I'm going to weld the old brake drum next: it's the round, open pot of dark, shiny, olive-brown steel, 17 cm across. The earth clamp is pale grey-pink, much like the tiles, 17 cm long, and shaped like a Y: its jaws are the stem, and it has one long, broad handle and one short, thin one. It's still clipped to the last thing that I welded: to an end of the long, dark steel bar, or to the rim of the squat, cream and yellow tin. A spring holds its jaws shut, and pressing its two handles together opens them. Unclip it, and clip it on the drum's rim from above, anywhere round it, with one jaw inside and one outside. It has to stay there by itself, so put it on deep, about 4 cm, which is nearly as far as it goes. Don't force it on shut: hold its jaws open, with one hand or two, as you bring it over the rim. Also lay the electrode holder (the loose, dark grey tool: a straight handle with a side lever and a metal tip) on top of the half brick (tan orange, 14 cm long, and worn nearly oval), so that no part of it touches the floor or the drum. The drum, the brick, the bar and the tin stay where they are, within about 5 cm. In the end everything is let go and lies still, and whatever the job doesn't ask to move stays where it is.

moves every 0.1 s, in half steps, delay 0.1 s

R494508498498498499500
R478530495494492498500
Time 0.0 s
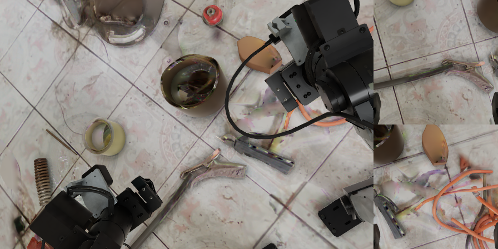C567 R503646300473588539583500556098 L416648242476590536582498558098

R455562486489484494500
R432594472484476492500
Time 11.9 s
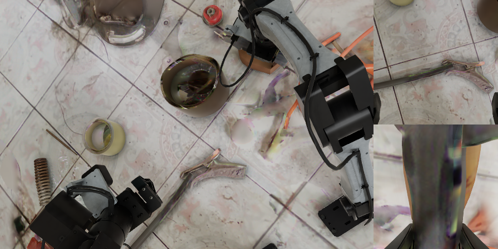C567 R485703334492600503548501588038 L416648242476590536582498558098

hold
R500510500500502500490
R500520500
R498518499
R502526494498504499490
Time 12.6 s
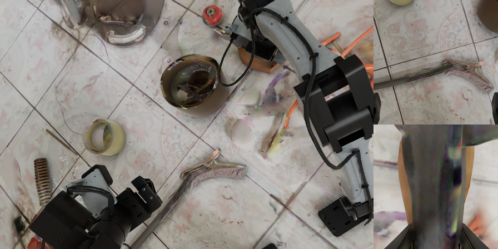C567 R484705335491599505549500587038 L416648242476590536582498558098

R503534487
R502528488
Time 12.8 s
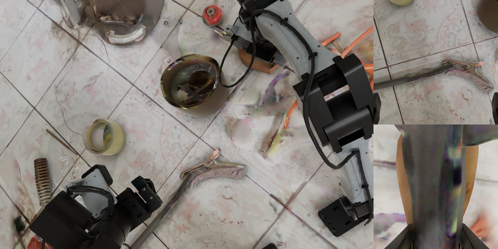C567 R484707334491599505550500587038 L416648242476590536582498558098

R503528490
R505528491
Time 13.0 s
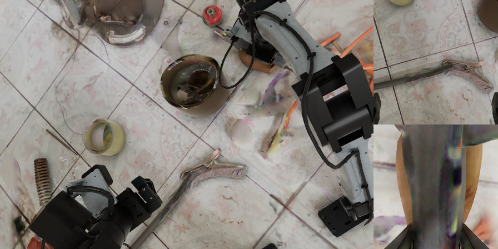C567 R484707334491599505550500587038 L416648242476590536582498558098

R506526489
R507522488
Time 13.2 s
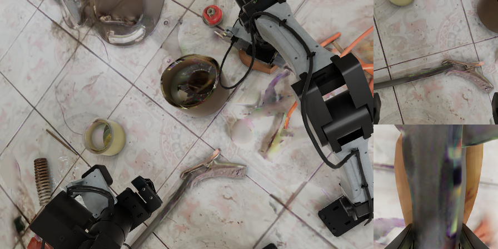C567 R484708335491599505550500586038 L416648242476590536582498558098

R507518488
R507516488
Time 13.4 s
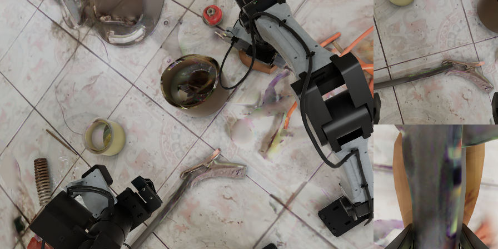C567 R484709335491599505550500586038 L416648242476590536582498558098

R507516488
R507516488
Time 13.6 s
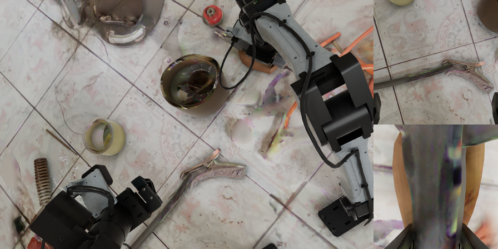C567 R484709335491599505550500586038 L416648242476590536582498558098

R507512488
R505506494
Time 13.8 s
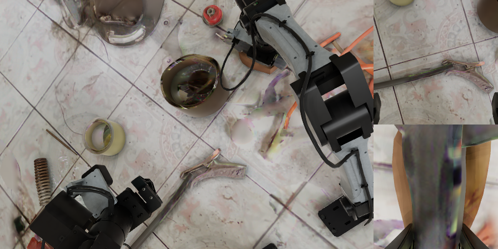C567 R484710333492600504550501586038 L416648242476590536582498558098

R504502498
hold
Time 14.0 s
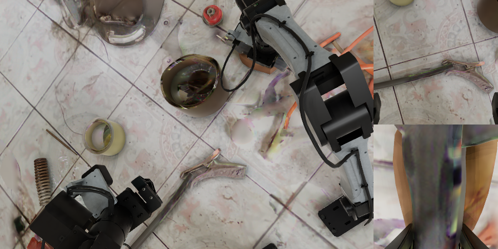C567 R485710333492600503550501586038 L416648242476590536582498558098

hold
R503500500500500500529
R503500500500500500529
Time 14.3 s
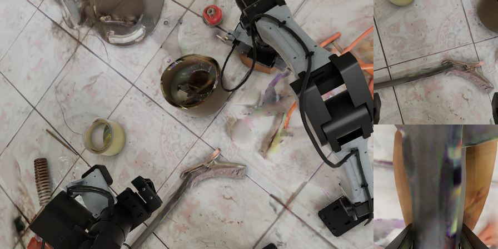C567 R484710333492600504550501586040 L416648242476590536582498558098

R503500500500500500526
R504500495
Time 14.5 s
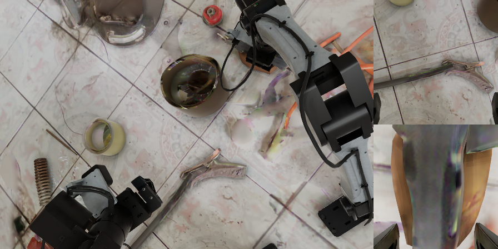C567 R484710334491599505550500586066 L416648242476590536582498558098

R505500494
R505500494
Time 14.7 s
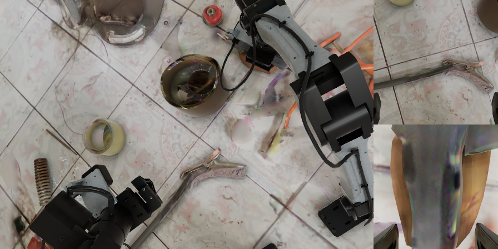C567 R484710334491599505550500586066 L416648242476590536582498558098

R505500494
R506482492
R506464492
R506432492
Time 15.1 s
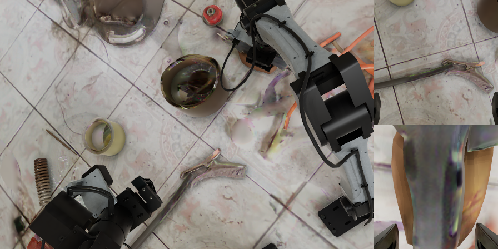C567 R485710333492600503550501586066 L416648242476590536582498558098

R504398498
R504376501
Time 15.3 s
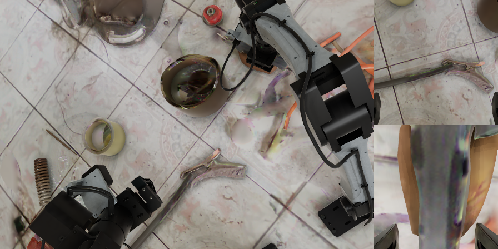C567 R484704333492600503550502586066 L416648242476590536582498558098

R507368495
R509404489
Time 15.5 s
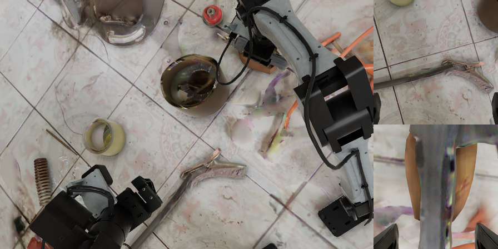C567 R484696334491600505550500586066 L416648242476590536582498558098

R511444486
R511476483
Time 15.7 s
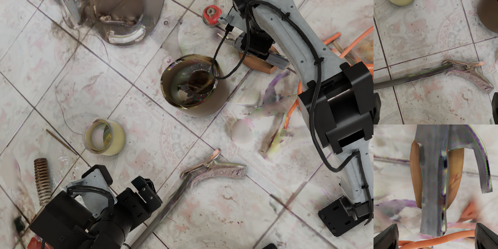C567 R485691333491600504550501586066 L416648242476590536582498558098

R508486491
R504486498
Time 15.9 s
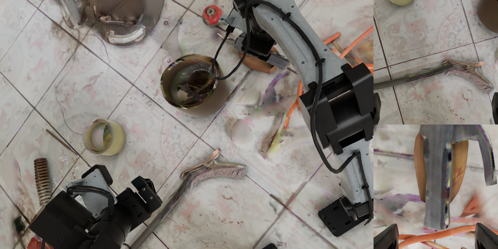C567 R485691332492600503550501586066 L416648242476590536582498558098

R503484503
R502486504
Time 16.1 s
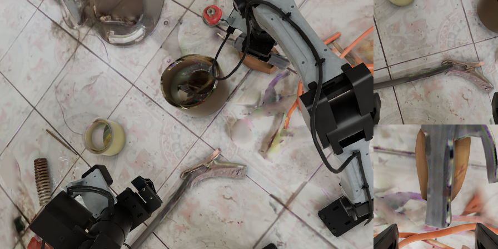C567 R485691332492600502550502586066 L416648242476590536582498558098

R501486506
R502488504
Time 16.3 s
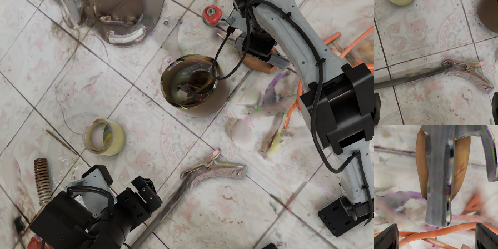C567 R485690332492600503550502587066 L416648242476590536582498558098

R500490503
R500492503
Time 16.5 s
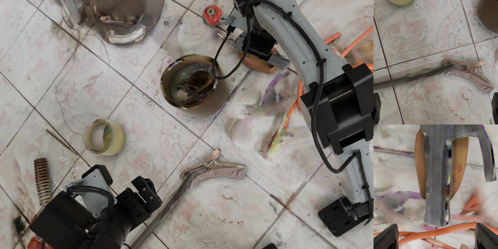C567 R485690332492600503550501587066 L416648242476590536582498558098

R499496502
hold
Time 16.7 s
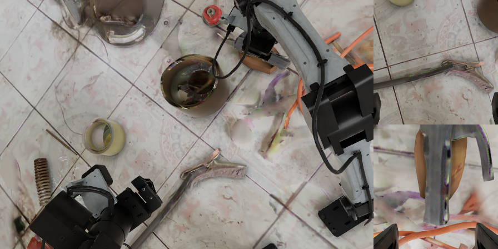C567 R485689333492600504550501587066 L416648242476590536582498558098

hold
hold
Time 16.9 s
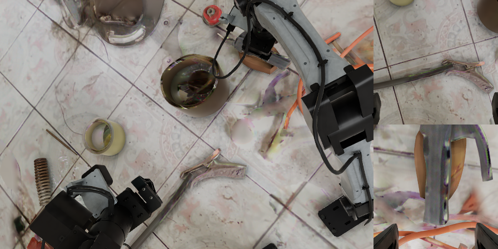C567 R485689333492600504550501587066 L416648242476590536581498558098

hold
L502502501
L502506504500496497500
L502512510499492494500
L503522515499488492500
L505534525497484487500
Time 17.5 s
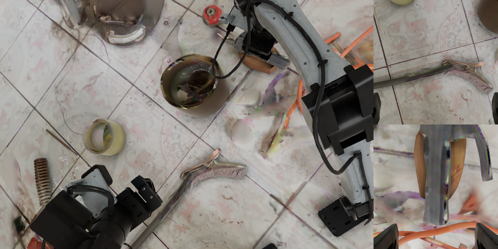C567 R485689333492600504550501587066 L416649243476590536580497560098

L506544531494478485500
L508550535496472483500
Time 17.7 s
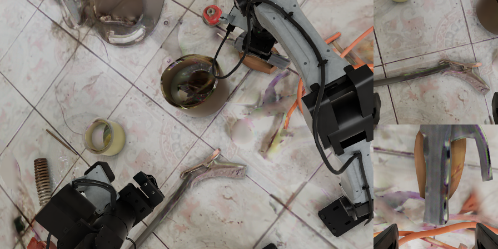C567 R485689333492600504550501587066 L418651245479591534578495562098

L511554537494468482500
L513558537494462482500
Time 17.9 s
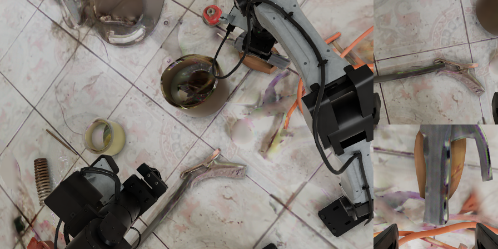C567 R485689333492600504550501587066 L419655248481593532574493566098

L516562540493458484500
L522568539492456485500
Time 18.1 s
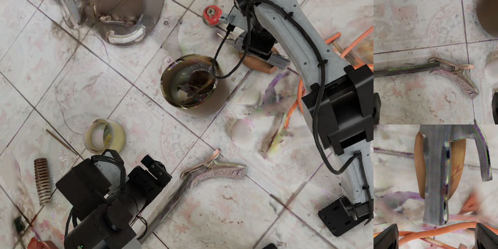C567 R485689333491600504550501587066 L420660251483594528569491572098

L525572539490452487500
L527572536490450490500
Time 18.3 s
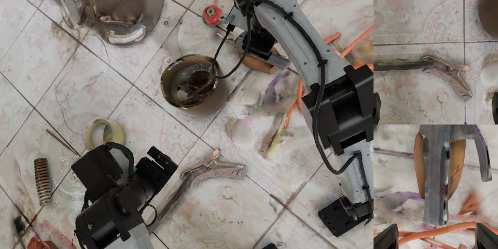C567 R485689333491600504550501587066 L423665255485596524562491578098

L530574533491446492500
L533576530491446495500
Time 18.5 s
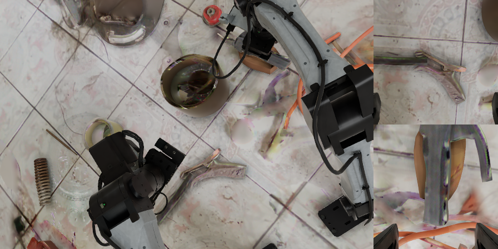C567 R485689333492600504550501587066 L426671258485597520553491584098

L535576527491444498500
L538576523490444500500
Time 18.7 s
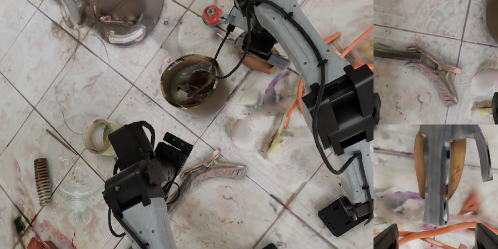C567 R485689333492600504550501587066 L431678261485598514541493591098

L539576519489444504500
L539574512491446508500
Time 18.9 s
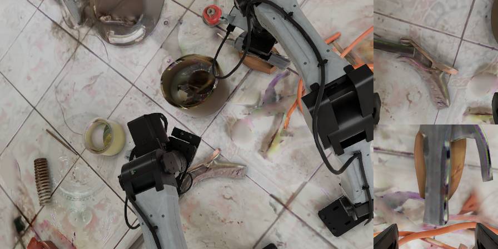C567 R485689333492600504550501587066 L435684264483598510531495595098

L539572506492448509500
L537566499493450512500
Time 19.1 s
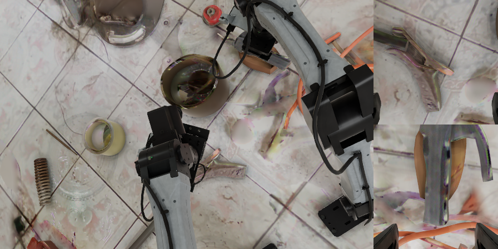C567 R485689333492600504550501587066 L438688265482598508524497597098

L534562497494450513500
L532560493496454515500
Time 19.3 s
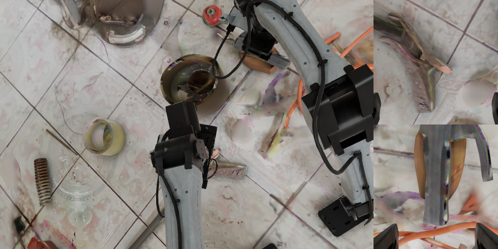C567 R485689333492600504550501587066 L443694266478598504512498599098

L530556489497458516500
L526550485497462516500
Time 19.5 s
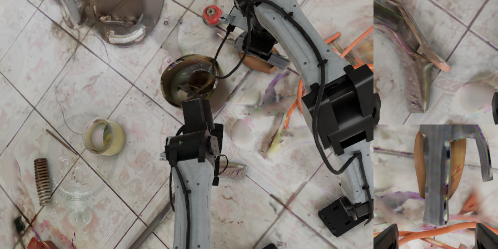C567 R485689333492600504550501587066 L446697266476597503505498600098

L521544484497466516500
L515538482497468516500
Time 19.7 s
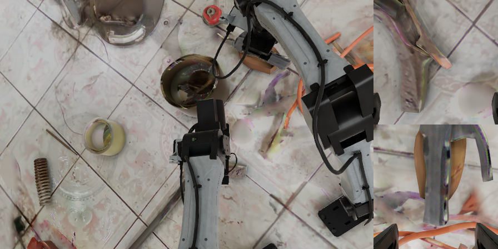C567 R485689333492600504550501587066 L448701266474597502498498600098

L511532481496474515500
L507526479494478513500
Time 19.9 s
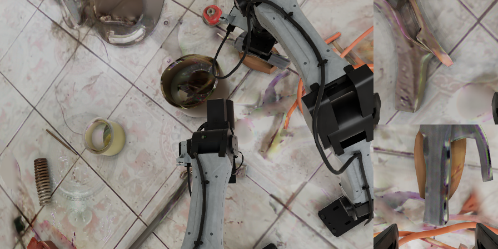C567 R485689333492600504550501587066 L450703266472596501492497600098

L501520480494484511500
L497514479492490509500
